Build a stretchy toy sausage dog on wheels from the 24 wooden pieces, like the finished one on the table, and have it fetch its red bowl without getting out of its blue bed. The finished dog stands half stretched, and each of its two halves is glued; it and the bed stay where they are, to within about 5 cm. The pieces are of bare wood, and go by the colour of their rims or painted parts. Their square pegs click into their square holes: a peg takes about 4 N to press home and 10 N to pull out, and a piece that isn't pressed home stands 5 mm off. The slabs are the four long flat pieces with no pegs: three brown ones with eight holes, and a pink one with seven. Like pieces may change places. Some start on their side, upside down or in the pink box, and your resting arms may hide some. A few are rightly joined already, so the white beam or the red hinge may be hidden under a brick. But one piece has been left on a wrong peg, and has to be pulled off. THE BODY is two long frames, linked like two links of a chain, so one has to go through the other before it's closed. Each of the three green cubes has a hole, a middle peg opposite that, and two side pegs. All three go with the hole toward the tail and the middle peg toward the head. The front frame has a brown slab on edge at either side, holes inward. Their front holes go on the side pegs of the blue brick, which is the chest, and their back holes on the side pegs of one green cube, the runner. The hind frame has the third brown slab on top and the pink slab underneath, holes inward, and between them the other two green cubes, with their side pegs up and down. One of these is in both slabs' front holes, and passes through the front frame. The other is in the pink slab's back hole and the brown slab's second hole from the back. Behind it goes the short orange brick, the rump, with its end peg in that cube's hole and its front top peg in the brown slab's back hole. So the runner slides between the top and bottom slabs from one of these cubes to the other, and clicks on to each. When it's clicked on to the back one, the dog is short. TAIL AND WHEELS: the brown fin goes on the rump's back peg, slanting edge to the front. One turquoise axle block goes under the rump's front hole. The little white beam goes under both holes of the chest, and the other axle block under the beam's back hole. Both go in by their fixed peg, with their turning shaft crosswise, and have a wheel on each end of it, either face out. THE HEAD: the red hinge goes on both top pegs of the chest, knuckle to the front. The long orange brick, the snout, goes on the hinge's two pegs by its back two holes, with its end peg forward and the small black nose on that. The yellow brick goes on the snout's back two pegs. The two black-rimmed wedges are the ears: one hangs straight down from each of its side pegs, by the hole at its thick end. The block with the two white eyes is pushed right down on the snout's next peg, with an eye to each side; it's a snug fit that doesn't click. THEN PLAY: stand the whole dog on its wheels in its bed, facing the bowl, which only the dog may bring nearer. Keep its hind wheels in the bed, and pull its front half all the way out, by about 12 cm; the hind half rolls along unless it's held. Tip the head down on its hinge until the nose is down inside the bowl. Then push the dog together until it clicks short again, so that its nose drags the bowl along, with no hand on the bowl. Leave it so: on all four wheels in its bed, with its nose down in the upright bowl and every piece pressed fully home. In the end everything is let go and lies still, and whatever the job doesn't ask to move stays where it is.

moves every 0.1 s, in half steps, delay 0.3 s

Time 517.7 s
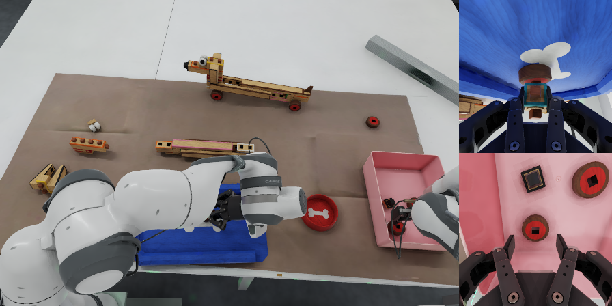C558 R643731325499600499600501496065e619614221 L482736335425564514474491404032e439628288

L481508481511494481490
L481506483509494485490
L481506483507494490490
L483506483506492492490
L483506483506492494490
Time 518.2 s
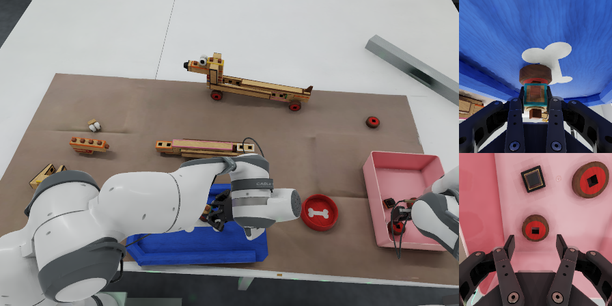C558 R643731325499600499600501496065e619614221 L481737335431570518473498404032e435624285

L483506483506492494490
L483506483504494494490
L483506483504494494490
L483506483504494494490
L489508489505496490490
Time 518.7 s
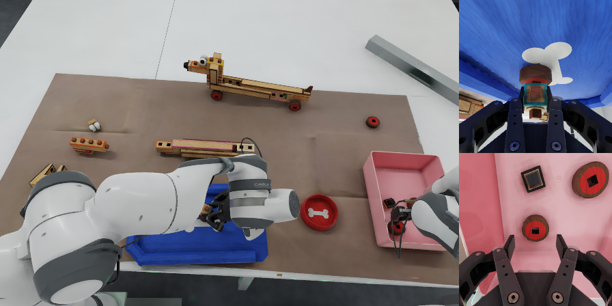C558 R643731325499600499600501496065e619614221 L481737335432571518473499404032e434624285

L494510494507498488490
L496510496507500488490
L496516494507500486490
L493520490509498485490
L493524488505498490490
L493528488502498494490
L493530488498498502490
L493532486494498506490
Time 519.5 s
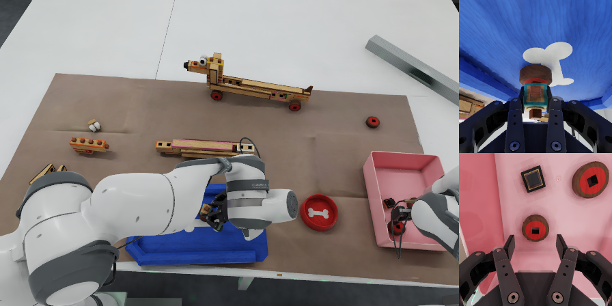C558 R643731325499600499600501496065e619614221 L481737335434572520472501404032e433623284

L493534486493498510490
L495536486491496513490
L493536486491496511490
L493536486492496508490
L493536486494498504490
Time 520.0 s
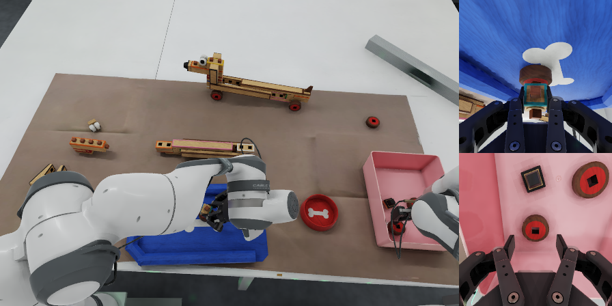C558 R643731325499600499600501496065e619614221 L481737335433572520472500404032e433623284

L493536486
L493536486
L493536486
L493536486
L493536486
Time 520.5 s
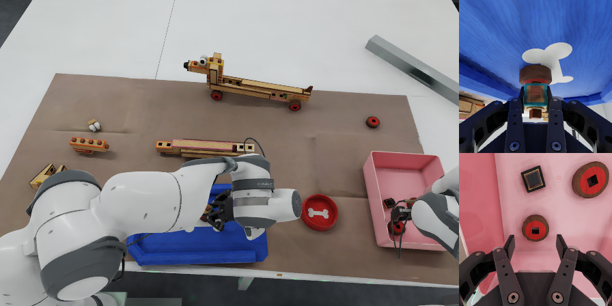C558 R643731325499600499600501496065e619614221 L481737335430569518472497404032e436625286

L493532488504498498490
L495526488512498493490
L495520490518500491490
L495516490521500489490
L493522486515500479490
L491528482506498470490
L487528481502496472490
L487530479491496480490
L487530477481494489490
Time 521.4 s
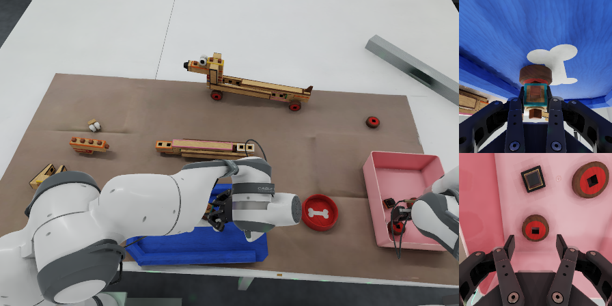C558 R643731325499600499600501496065e619614221 L482737336431569523471503404032e435624285

L487528479478494501490
L489528479479492511490
L491526478479492515490
L491524478477490517490
L493524476483492523490
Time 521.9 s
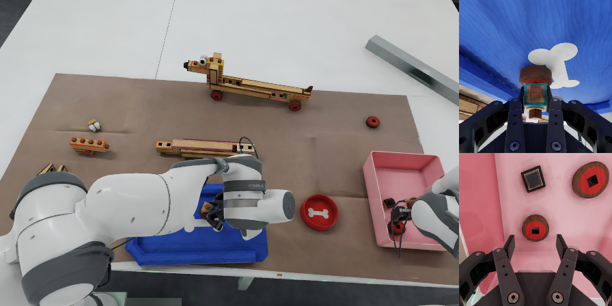C558 R643731325499600499600501496065e619614221 L482737337437574523469503405032e432621283

L493526474490492527490
L494528470503492520490
L492528470515494511490
L488532471516494495490
L486536471511494483490
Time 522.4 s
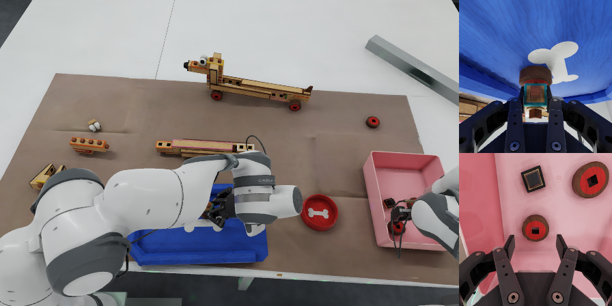C558 R643731325499600499600501496065e619614221 L482737337430569517470493405032e436626288

L484542471501494482490
L484548471495494480490
L484548471495494484490
L486546471493492486490
L486546471493492488490
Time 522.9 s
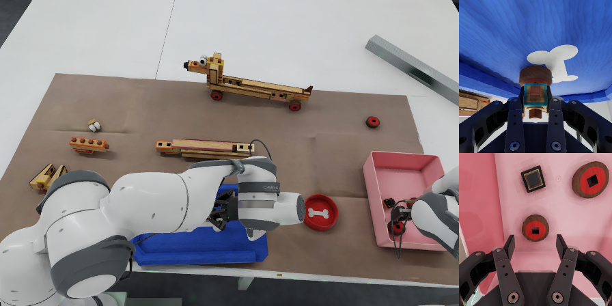C558 R643731325499600499600501496065e619614221 L482737337428566522469498405032e438627287

L486546471493492488490
L486546471493492488490
L486546471493492488490
L488546471493492490490
L488546471493492490490
L488546471493492490490
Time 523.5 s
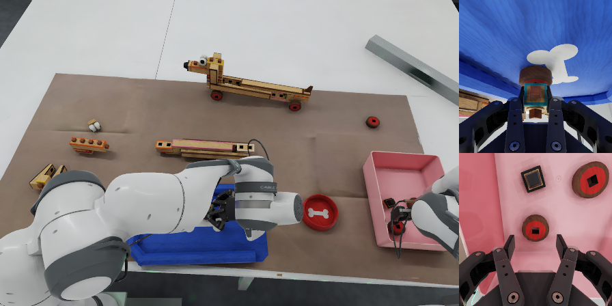C558 R643731325499600499600501496065e619614221 L482737337429567522469498405032e437626286

L489542477494494492490
L491538480494496492490
L493534484496498494490
L495532490496500496490
L495530490496500496490
L495532490496500492490
L495532490495500490490
L495532490497500486490
L493532488497498484490
L493532488497498480490
L493532486497498478490
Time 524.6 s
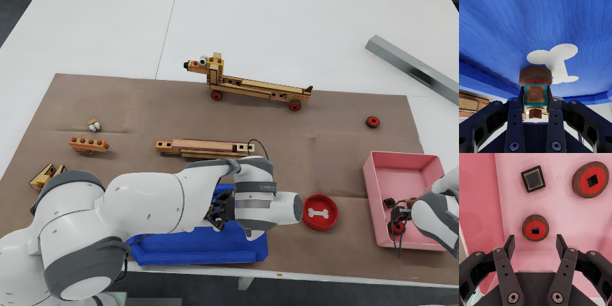C558 R643731325499600499600501496065e619614221 L482737337429567522469498405032e436625286

L493530484497498480490
L495530480497498480490
L495530478495498484490
L495530476495498486490
L495528476495496488490
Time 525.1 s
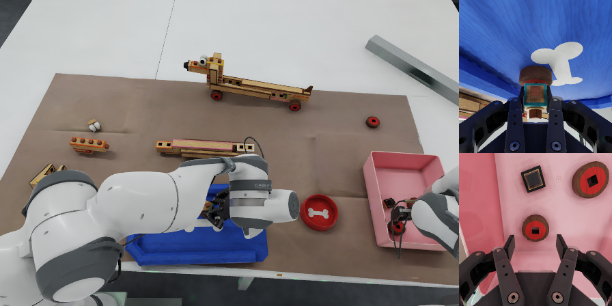C558 R643731325499600499600501496065e619614221 L482737338433571523468500405032e434624285

L495528476495496488490
L495528476493496488490
L495528476493496490490
L497528476493496490490
L497528476493496490490
L495528482494498492490
L493528488494500492490
L493528490494500494490
L493528490493498490490
L493528490493498484490
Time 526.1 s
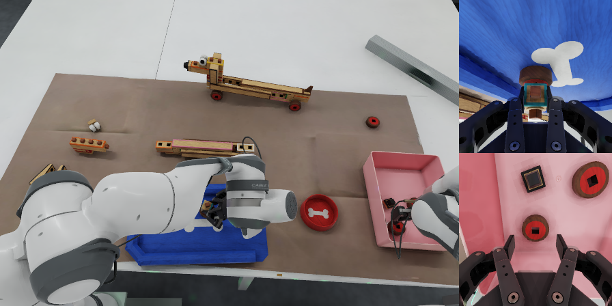C558 R643731325499600499600501496065e619614221 L482737338434572524467501406032e433623285

L493528490493498480490
L493528488495498478490
L493528486495496478490
L491528482495496480490
L489522479495496484490
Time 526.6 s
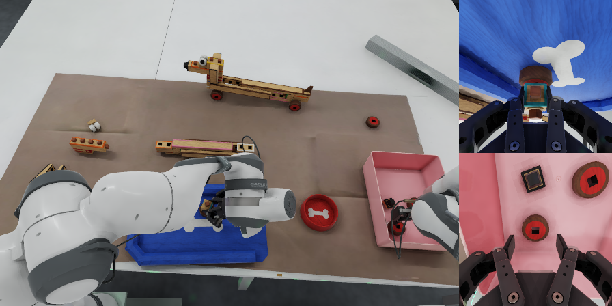C558 R643731325499600499600501496065e619614221 L482737339436573524466501406032e432622284

L489522479495496486490
L489520479495496488490
L489520479495494490490
L489520479495494490490
L489520479495494490490
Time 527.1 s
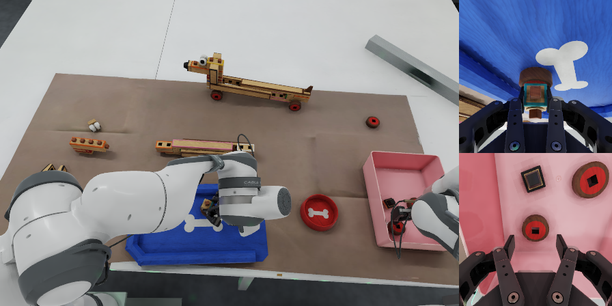C558 R643731325499600499600501496065e619614221 L482738340440577524465502406032e430621284

L489520479495494490490
L489520479495494490490
L495510488498496496490
L500500500500500500490
L500500500500500500515
L500500500500500500515
L500500500500498500515
L500500500500498500512
hold
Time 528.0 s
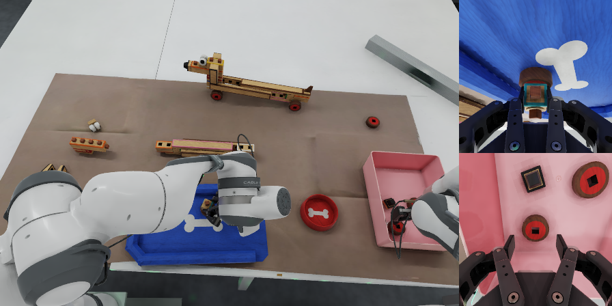C558 R643731325499600499600501496065e619614221 L482738340441577524465502406032e430621283

L498494500
L498494500
L496494498
L496494498
L496496498
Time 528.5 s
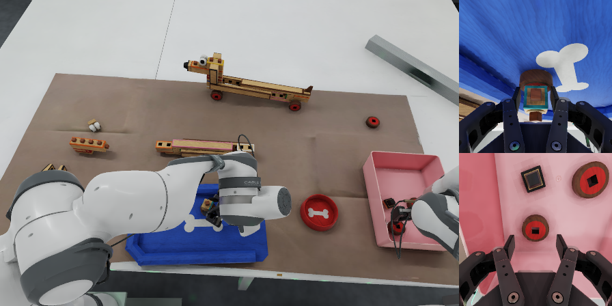C558 R643731325499600499600501496065e619614221 L482739340441577524465502406047e430621284

L496496498
R500524498 L500488496495498486500
R500546498502498500500 L504480494490500471500
R500548498 L504480492490500473500
R500558496 L493478486486500465500
R504562496 L489480481484500461500
R504560498 L489488477481502453500
R506558500 L483488479479502451500
R506544500 L481488481481502449500
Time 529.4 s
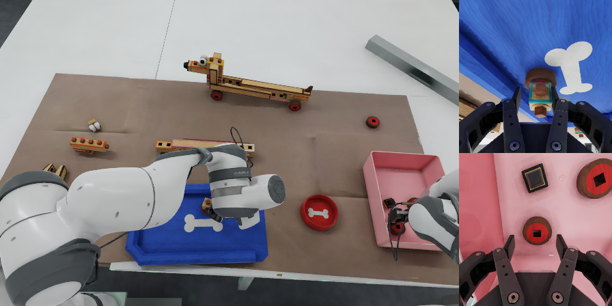C558 R642735325498600500600502495065e619613223 L485737342452585520466503406047e425618282

R504532502 L479488481481502449500
R504522502 L481490483483500449500
R502518502 L481490483483500451500
R502516502 L483492485483500451500
R502516502 L485492485483500451500
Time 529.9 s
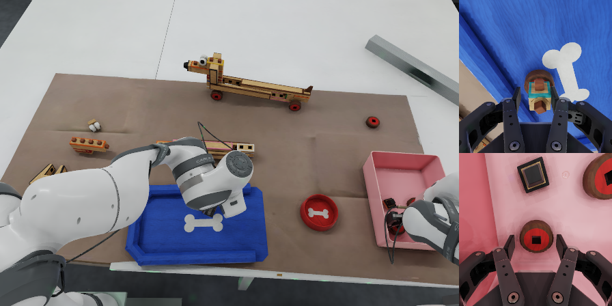C558 R642741324499600500600501495065e618612228 L486736341480598508466500406047e415613274

R502514500 L485492487485500449500
R502512500 L483492489485500451500
R502506500 L483492491485500451500
L485490491485500451500
L487490491487498451500
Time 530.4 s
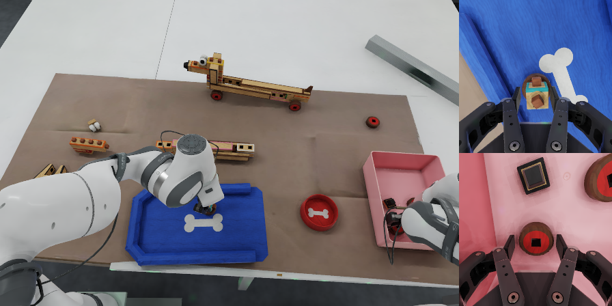C558 R643742325499600500600501496065e619611229 L485735340511599494465499406047e408610269

L489490489487498451500
L491492486485498451500
L495492482483500451500
L499498484483500453500
L505506486483500455500
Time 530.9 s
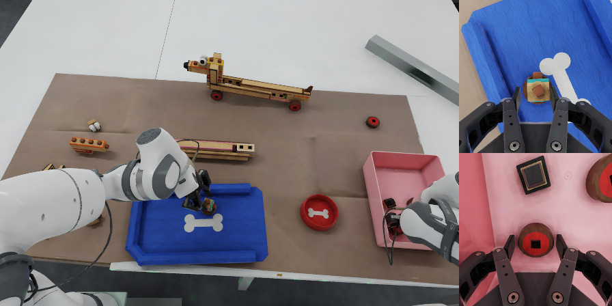C558 R643743325500600500600500497065e619611230 L483735341541590484465499406047e405610269

Re510504493 L507512490486500465500
Re510504493 L506514494491500477500
L506510498495498486500
R498496502 L508502500498498492500
R496494502 L508496502498498492500
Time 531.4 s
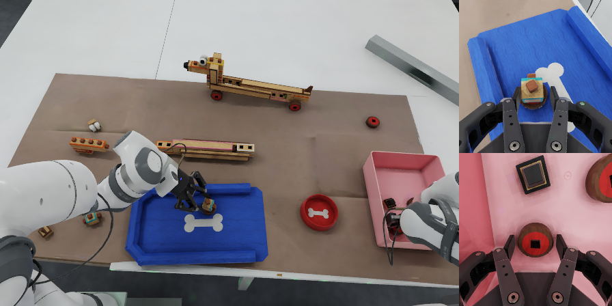C558 R643743325500600500600500497065e619611230 L482735339563574476464499407047e404610271

R496494502 L508496502500498494500
R496496500 L506496502
R496496500
R496496498
R496496498
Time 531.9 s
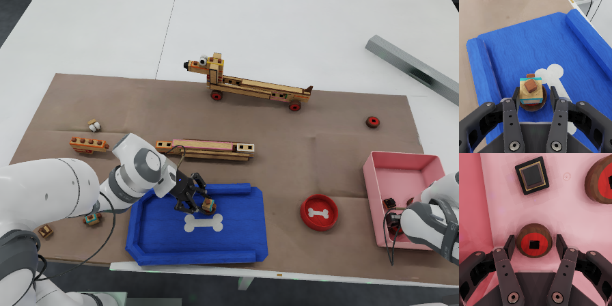C558 R643743325500600500600500498065e619611230 L483736339565571475465500406047e405611273

R498498496
R498500496
hold
hold
R498502498500500500460 L498502500498500500460
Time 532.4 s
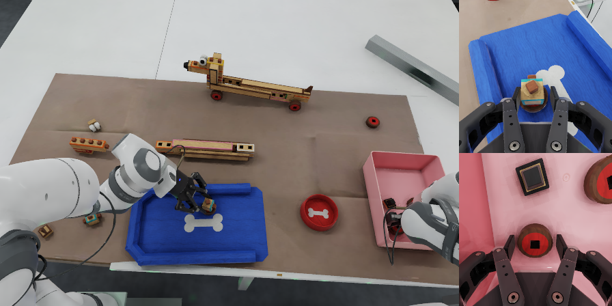C558 R643743325500600500600500497065e620612230 L483735339566571475465500406047e405611273

R498502498500500500460 L498502500498500500460
R498502498500500500460 L498502500500500500460
R498502498500500500460 L500502500500500500468
R498502498500500500460 L500502500500500500468
R498502498500500500460 L500502500500500500468
